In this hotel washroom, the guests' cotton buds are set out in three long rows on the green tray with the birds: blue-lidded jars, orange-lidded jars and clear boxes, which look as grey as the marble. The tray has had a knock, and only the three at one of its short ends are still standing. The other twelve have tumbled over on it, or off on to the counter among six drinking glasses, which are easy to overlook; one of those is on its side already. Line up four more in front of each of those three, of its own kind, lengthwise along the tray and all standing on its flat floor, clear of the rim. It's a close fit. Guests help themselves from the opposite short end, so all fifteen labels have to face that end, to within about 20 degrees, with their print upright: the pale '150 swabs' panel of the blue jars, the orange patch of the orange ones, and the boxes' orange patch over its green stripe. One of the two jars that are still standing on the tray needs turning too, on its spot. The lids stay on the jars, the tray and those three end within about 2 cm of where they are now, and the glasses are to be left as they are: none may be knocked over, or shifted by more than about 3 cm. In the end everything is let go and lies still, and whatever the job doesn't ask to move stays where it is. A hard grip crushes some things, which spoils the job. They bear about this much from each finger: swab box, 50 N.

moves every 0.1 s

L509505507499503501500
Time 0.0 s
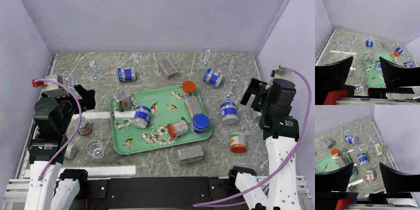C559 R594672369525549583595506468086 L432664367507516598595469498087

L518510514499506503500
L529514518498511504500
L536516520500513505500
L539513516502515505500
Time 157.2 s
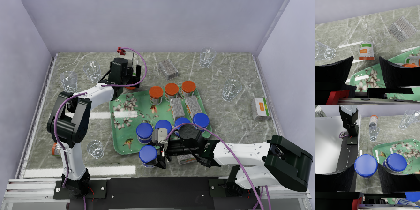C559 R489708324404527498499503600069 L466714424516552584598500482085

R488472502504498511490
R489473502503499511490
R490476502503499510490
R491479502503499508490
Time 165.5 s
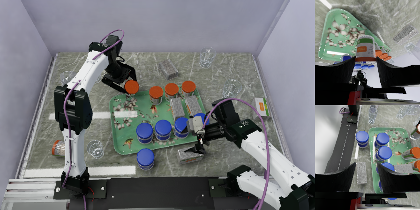C559 R525701333411546491485491599071 L470705401524596514549476584066

R522514486494492495500 L509488490482483485490
R518510487494493497500 L511489492482483485490
R514505489496494499500 L514492495483484485490
R511503491495495500500 L516496497483485485490
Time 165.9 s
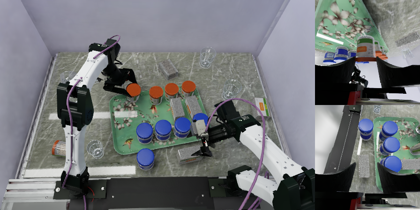C559 R531707332415551486481495598071 L472709399534594499532490594066

R508502492495495500500 L516499499485486487490
R506501492495495500500 L516501501487488489490
R502498491494496501500 L512493501493492492490
R500496491494497502500 L508486501498495494490
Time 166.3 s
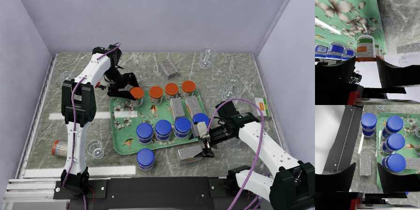C559 R533710331417553483478496597071 L475715398540591489522502598066

R499493492494499502500 L506480501501498495490
R498493493494499502500 L505479501503499495490
R498493494494500502500 L504485501503500496490
R498493494494500502500 L503491501503500496490
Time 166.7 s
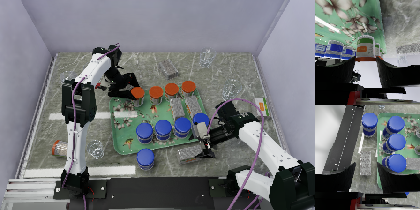C559 R534710331417553482477496597071 L476715398542590489520503598066

R498493494494500502500 L503493501503500497490
R498493494494500502500 L502496500503500497490
R498493495495500503500 L502496501503500497490
R498494497496500502500 L502494501503500497490
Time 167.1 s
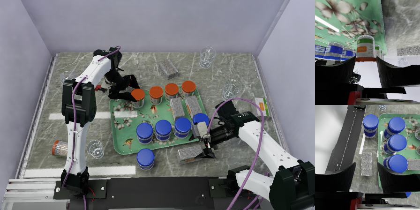C559 R533709329417551480477499597071 L476719398542590488520504598066

R499496498497500502500 L502493502504500497490
R500498499 L502493503504500497490
L502495502504500498490
L501496502504500498490
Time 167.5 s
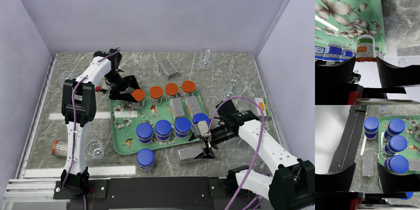C559 R533708329416550479477501597071 L477720398544589488519503598066

L500498502504500499490
L499498502504501501490
L498498502503501502490
L498498502504501503490
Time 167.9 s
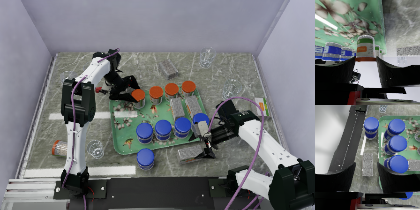C559 R533708329416550479476501597071 L477720398547588488519503598066

L497498502504501503490
L497498502504501503490
L498498502504501503490
L498497502503501502490
L498497502503501502490
L498497502503501502490
L498497502503501502490
L498497502503500502490
L498498502
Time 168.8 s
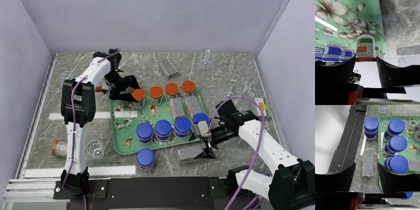C559 R533708329416550479476501597071 L477720398545589490519501598066

L499498501
L499497500
L500498499
L500498499
L500498499
L500497498
L501498498
L501498498
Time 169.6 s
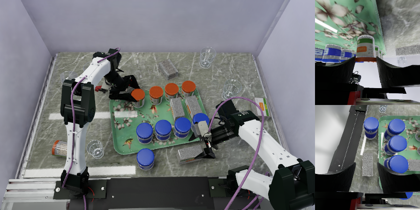C559 R533708329416550479476501597071 L476720399544589491519500598066

L501498499
L501498499
L501498499
L501498500
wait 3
R501512500500501498500 L501499500499500499520
R502524501 L501498500500500499520
